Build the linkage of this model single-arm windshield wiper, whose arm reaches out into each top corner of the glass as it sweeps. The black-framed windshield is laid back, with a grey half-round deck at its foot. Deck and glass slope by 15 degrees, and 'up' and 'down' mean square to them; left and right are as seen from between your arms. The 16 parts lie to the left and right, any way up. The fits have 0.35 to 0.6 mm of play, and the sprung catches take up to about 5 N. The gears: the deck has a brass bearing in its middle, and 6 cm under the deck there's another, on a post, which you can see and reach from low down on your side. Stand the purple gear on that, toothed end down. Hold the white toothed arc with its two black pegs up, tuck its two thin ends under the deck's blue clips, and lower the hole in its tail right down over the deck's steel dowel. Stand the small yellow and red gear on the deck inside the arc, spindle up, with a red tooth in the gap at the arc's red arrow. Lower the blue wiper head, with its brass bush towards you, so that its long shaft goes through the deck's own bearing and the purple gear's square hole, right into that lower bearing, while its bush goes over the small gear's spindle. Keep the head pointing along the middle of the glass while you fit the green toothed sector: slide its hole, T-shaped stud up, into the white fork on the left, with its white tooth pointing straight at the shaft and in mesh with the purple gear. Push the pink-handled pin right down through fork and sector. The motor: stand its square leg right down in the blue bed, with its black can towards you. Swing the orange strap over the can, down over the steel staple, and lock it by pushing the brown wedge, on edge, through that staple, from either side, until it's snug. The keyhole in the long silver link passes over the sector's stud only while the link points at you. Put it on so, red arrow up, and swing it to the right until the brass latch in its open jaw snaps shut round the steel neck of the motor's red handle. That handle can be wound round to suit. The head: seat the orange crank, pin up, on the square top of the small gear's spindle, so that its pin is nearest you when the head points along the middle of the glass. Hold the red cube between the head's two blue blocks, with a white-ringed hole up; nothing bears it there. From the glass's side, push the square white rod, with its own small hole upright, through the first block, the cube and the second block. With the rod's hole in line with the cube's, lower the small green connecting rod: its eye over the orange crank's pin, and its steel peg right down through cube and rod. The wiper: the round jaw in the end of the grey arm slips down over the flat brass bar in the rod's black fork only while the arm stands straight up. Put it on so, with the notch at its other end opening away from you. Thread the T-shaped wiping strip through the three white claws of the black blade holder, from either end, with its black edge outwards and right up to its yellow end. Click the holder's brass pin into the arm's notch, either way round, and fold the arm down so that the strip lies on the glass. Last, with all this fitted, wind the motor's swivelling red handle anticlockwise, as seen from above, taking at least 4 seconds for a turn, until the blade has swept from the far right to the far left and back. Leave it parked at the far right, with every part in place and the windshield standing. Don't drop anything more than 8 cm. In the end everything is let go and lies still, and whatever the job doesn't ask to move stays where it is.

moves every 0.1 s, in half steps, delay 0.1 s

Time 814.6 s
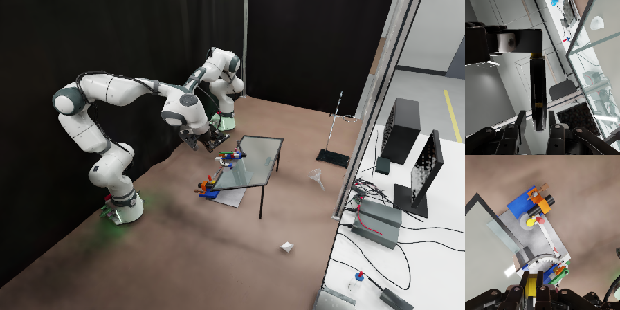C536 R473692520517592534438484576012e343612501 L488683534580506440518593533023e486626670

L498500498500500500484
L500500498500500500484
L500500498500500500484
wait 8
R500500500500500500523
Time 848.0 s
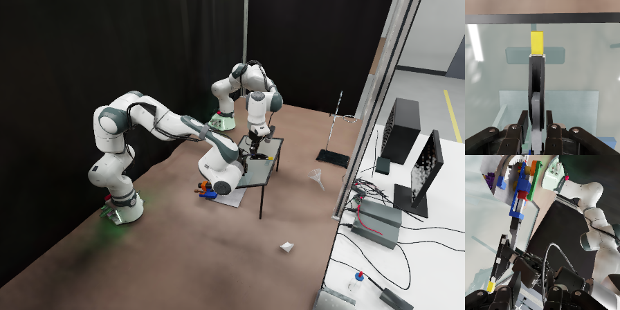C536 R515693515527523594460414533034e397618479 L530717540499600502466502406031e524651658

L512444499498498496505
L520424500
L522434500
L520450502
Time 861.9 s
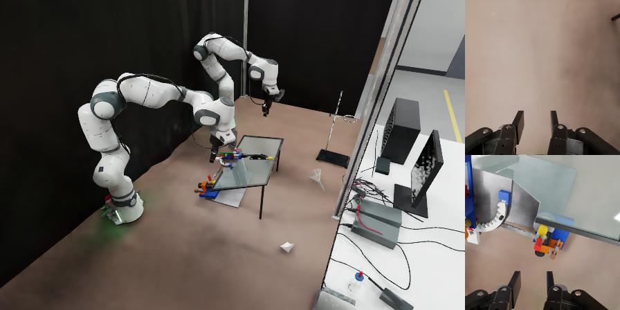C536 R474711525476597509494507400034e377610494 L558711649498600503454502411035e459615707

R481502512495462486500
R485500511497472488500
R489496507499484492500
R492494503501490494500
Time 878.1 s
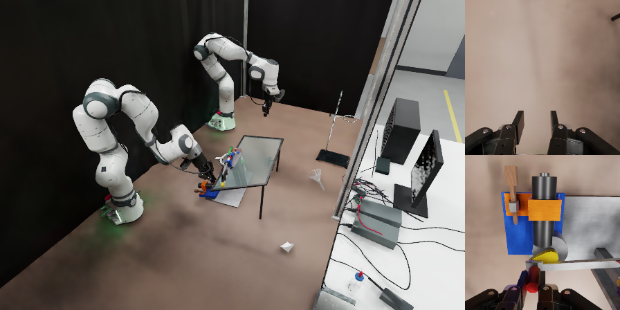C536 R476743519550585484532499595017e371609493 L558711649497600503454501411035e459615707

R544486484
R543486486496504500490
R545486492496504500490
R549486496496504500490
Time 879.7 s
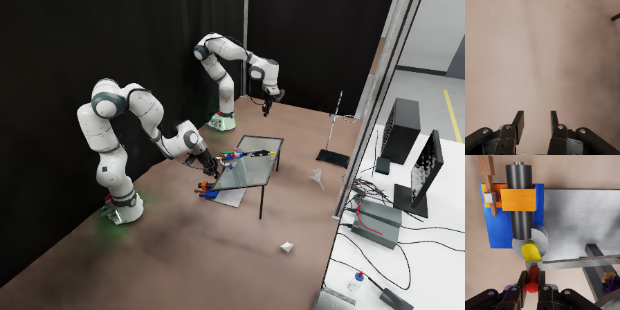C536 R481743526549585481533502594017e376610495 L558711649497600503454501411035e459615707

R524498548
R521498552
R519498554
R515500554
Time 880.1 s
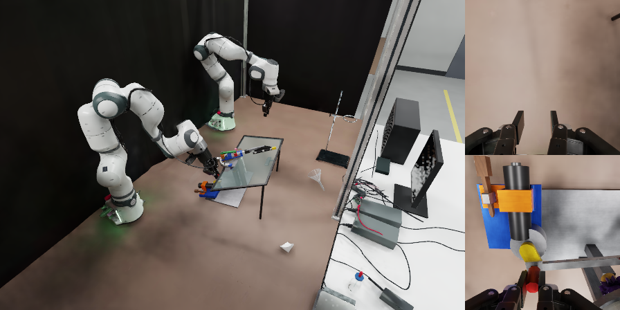C536 R481743527549585480534503594017e377610496 L558711649497600503454501411035e459615707

R511500555506500499490
R509502555506500499490
R509500553506498499490
R512500547506498499490
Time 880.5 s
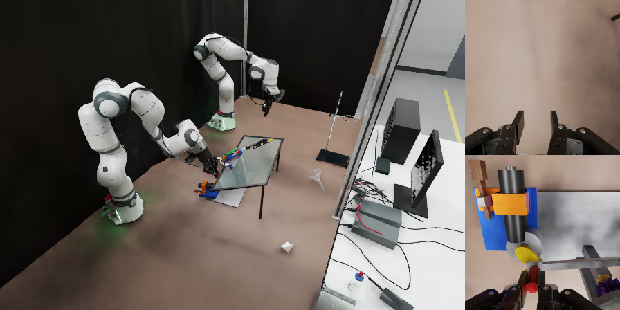C536 R481743529549584479535503594017e377611496 L558711649497600503454501411035e459615707

R512500543506498499490
R514498539506498499490
R514498539506498499490
R514498539506498499490
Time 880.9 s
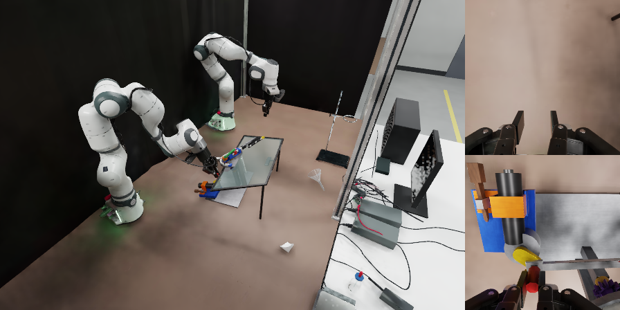C536 R480743530549584479534503594017e377611496 L558711649497600503454501411035e459615707

R514498539506498499490
R514498539506498499490
R508500545506498499490
R502502548506498499490
R495504552506498499490
R489506553506498499490
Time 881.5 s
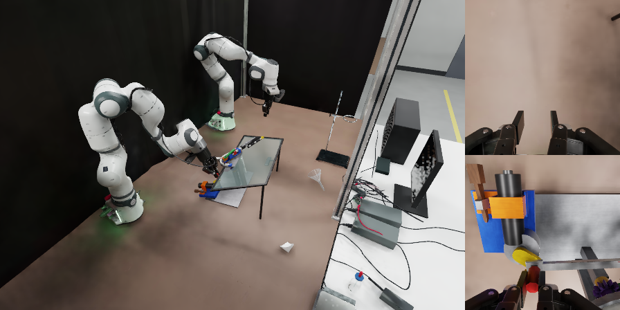C536 R480743530549584479535503594017e377611496 L558711649497600503454501411035e459615707

R483508553506498499490
R477508552506498499490
R474510548506496501490
R470510545506496501490
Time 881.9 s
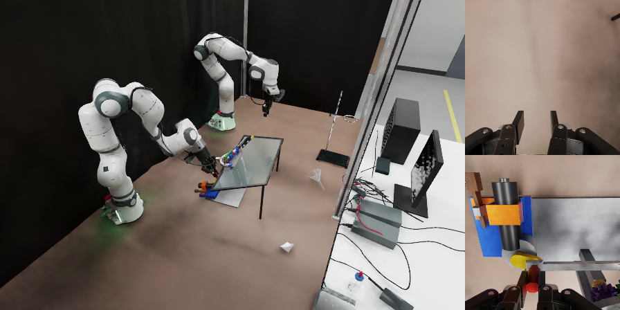C536 R478744532549584478536503593017e377611497 L558711649497600503454501411035e459615707

R464512543506494501490
R460512541508494501490
R455512536508494501490
R453512532508496499490
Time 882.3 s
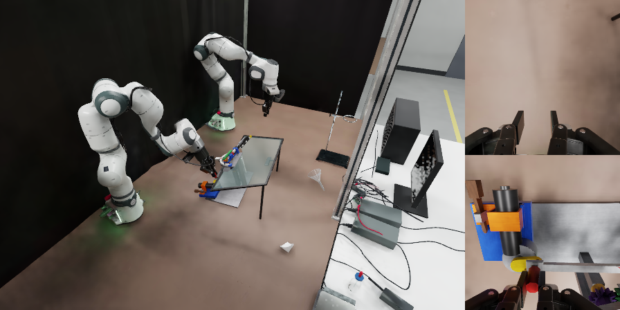C536 R476745533549584478536503593017e376610497 L558711649497600503454501411035e459615707

R451512528508496499490
R450512523506494501490
R448512517506494501490
R449512513506494501490
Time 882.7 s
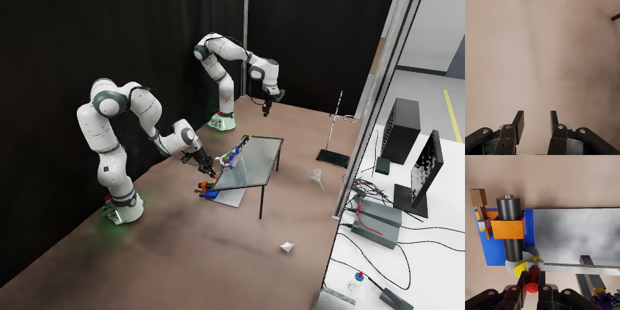C536 R474745533549584478536503593017e375610497 L558711649497600503454501411035e459615707

R447512509506494501490
R444512503508496501490
R442512499508496501490
R442512493508496501490
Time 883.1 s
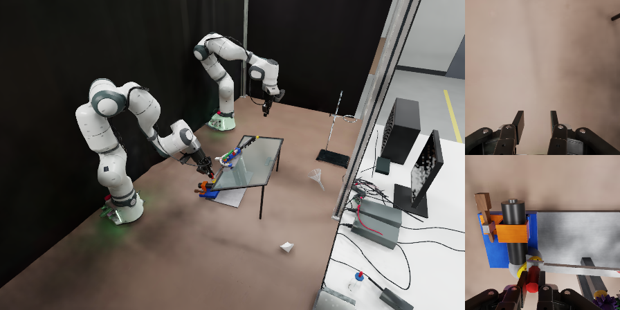C536 R472745532550584479536503593017e374610497 L558711649497600503454501411035e459615707

R446512493506496503490
R447512489506498503490
R447512485506498503490
R447512483506498503490
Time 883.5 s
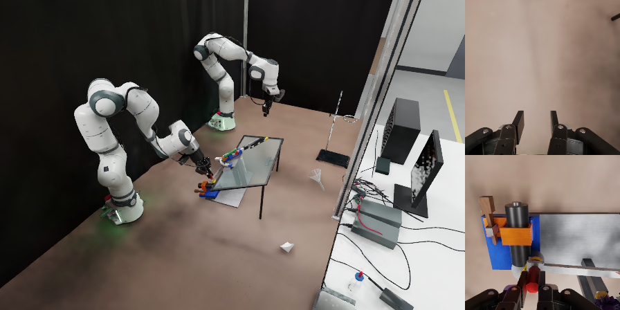C536 R471746531550584480535502594017e372610496 L558711649497600503454501411035e459615707

R448512479
R448512473
R448510471
R452510475
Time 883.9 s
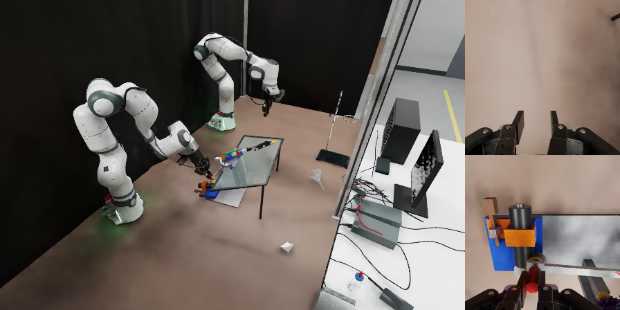C536 R469746530550584481534501594017e371610495 L558711649497600503454501411035e459615707

R456510480
R457510484
R459510488
R461510488
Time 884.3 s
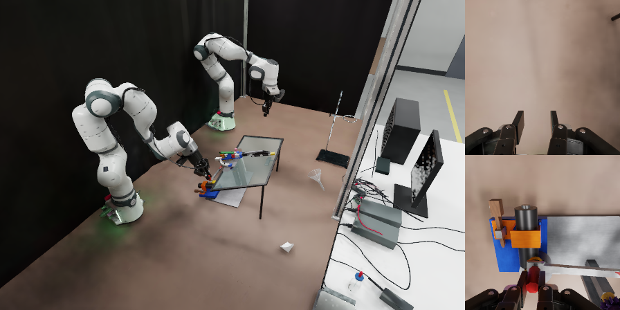C536 R469746528550584481535501594017e370609495 L558711649497600503454501411035e459615707

R461510490
R461510490
R461510490
R461508482
R460508474
R461508466
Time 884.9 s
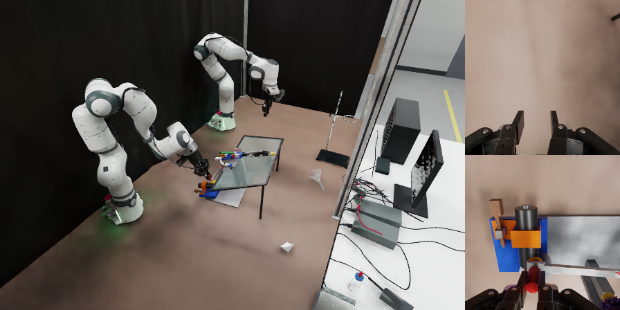C536 R469746528550584481535500594017e370609495 L558711649497600503454501411035e459615707

R464506458
R466504453
R469504449
R475502447
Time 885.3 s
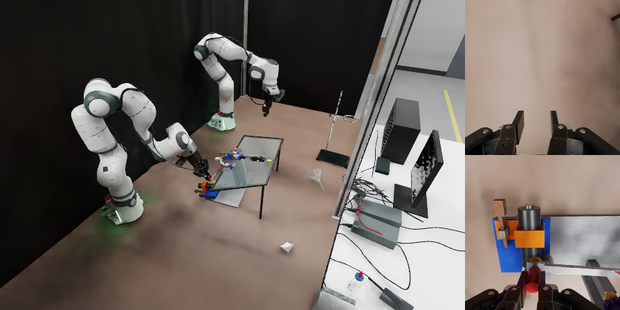C536 R468746527550585483534499594017e369609494 L558711649497600503454501411035e459615707

R479500446
R485500444
R489498443
R495496445
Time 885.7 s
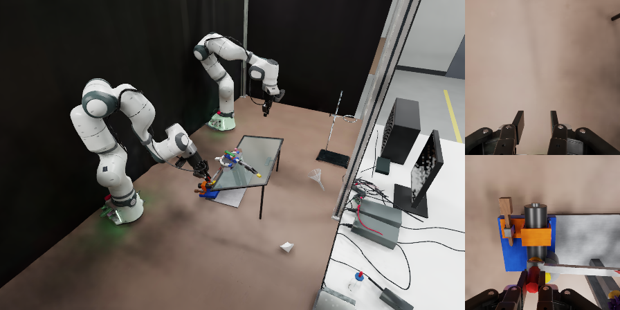C536 R468746524550585483534499594017e368609494 L558711649497600503454501411035e459615707

R501494450
R504494458
R505496464
R507496469
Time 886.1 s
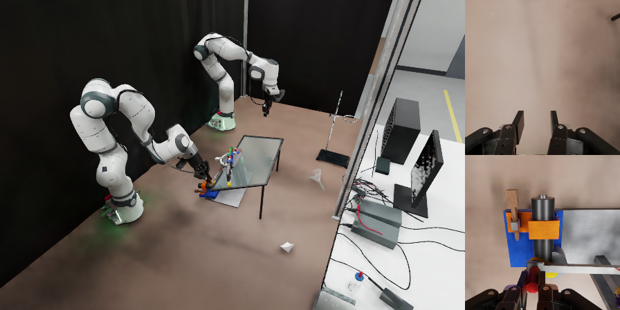C536 R470745521550585483534499594017e368609493 L558711649497600503454501411035e459615707

R511494473
R514494475
R518494478
R516494479
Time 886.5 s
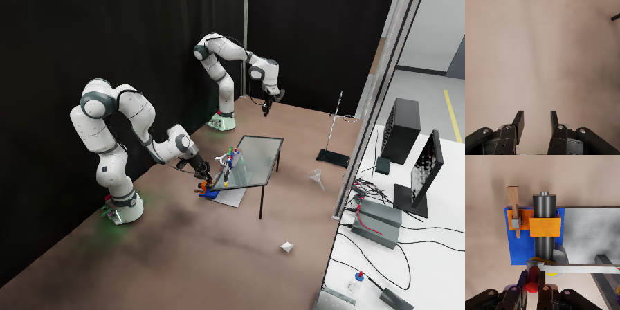C536 R470745521550585483534499594017e368609493 L558711649497600503454501411035e459615707

R514496481
R512496483
R509496485
R509496485
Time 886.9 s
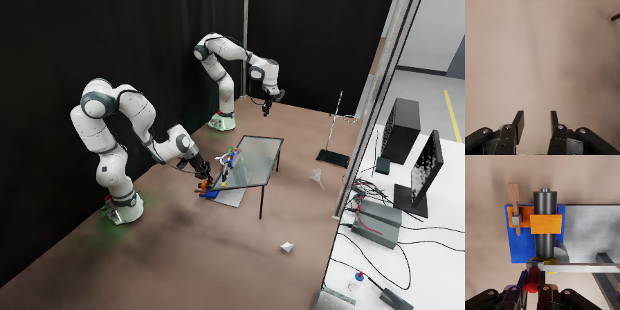C536 R471744520550585483534499594017e369609493 L558711649497600503454501411035e459615707

R509496485
R507498485
R503498486
R501500488
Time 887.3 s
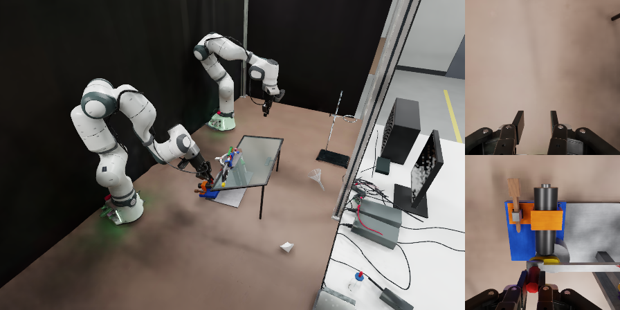C536 R472744520550585483534499594017e369609493 L558711649497600503454501411035e459615707

R499500488
R497500488
R501500494
R502500500
R504500502
R504500502
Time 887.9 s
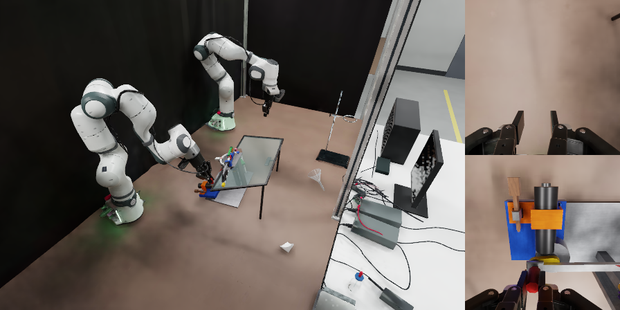C536 R473744520550585483534499594017e369609493 L558711649497600503454501411035e459615707

R504500502
hold
hold
hold
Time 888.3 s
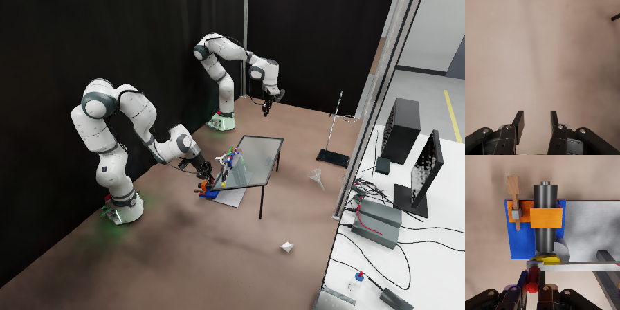C536 R473744520550585483534499594017e369609493 L558711649497600503454501411035e459615707

hold
R498502504
R498502504
R498502504
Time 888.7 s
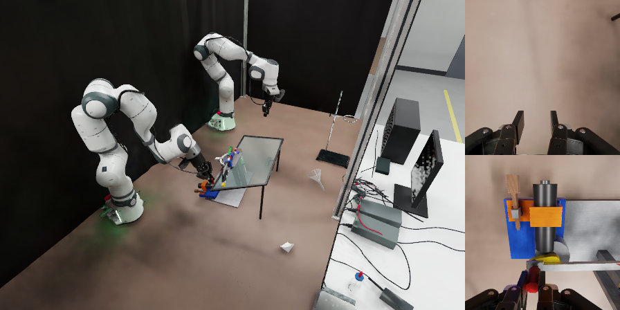C536 R473744520550585482534500594017e370609493 L558711649497600503454501411035e459615707

R498502504
R498502504
R498502504
R498502504
R498502504
R498502504
R498502504
R498502504
R498502504
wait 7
R498502502500500500518
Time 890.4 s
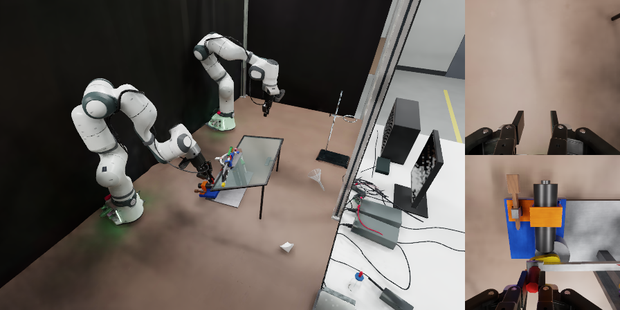C536 R473744520550585482534500594017e370609493 L558711649497600503454501411035e459615707

R498502502500500500518
R498502502500500500518
R498500500500500500510
hold
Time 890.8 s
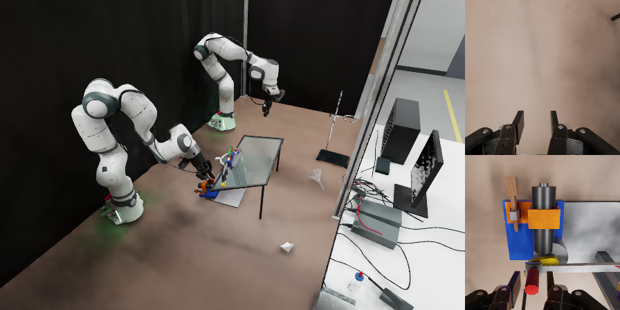C536 R473744521550585482534500594035e370609493 L558711649497600503454501411035e459615707

R501498494
R503498494
R503498494
R503498494
R503498494
R503498494
R492482499
R482466502
R465436509
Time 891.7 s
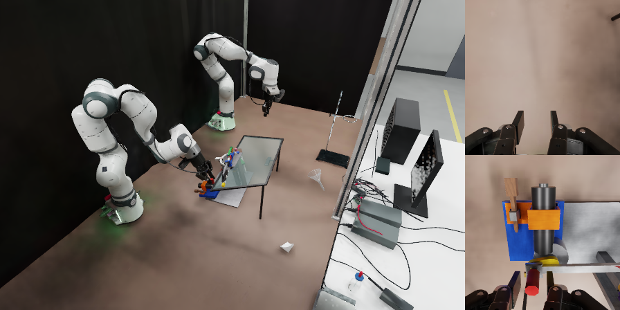C536 R473744520549585482535500594035e369609493 L558711649497600503454501411035e459615707

R448410515
R432392518496494496500
R422384517497494494500
R419386513499494494500
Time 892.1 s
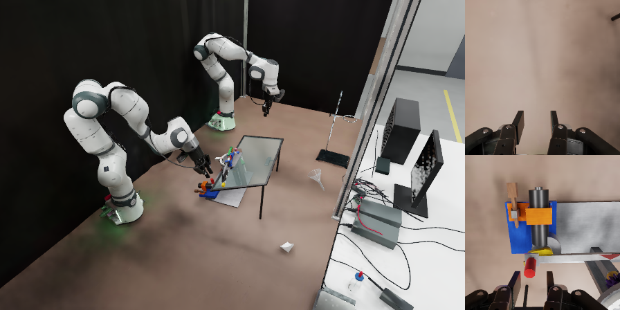C536 R469734524548586481536500593035e358609490 L558711649497600503454501411035e459615707

R419390511500494496500
R439422504
R460454500
R476482496
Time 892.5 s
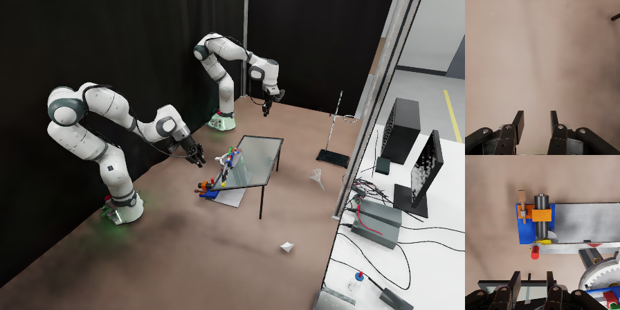C536 R461719526550584481536500593035e340612481 L558711649497600503454501411035e459615707

R484500495
R488502499
R490500501
R492496503
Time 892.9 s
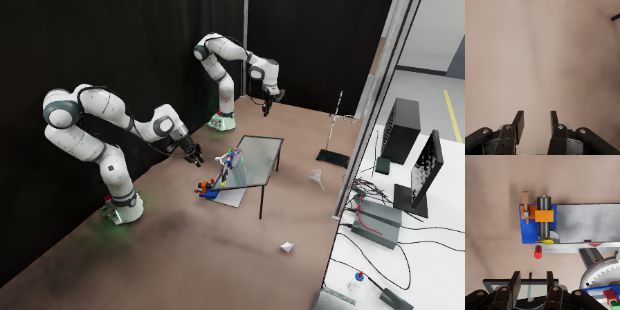C536 R459719525550585481535500594035e336614479 L558711649497600503454501411035e459615707

R494494501
R496494502
R496496500
R498498498
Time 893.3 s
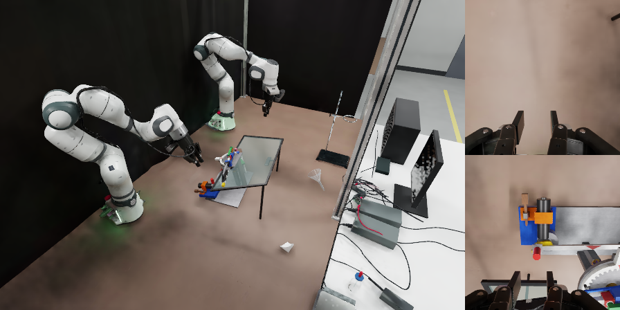C536 R458719526550585482533500594035e336614478 L558711649497600503454501411035e459615707

hold
hold
hold
hold
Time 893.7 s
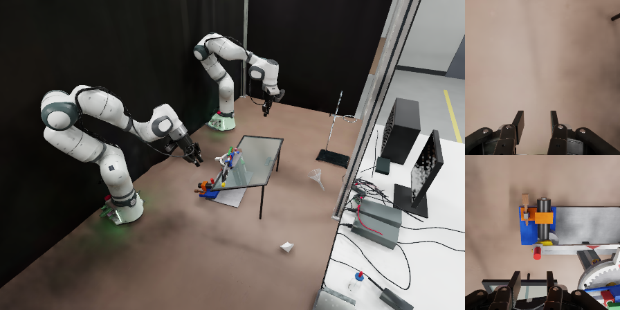C536 R458718525550585483533500594035e335614478 L558711649497600503454501411035e459615707

hold
hold
hold
hold
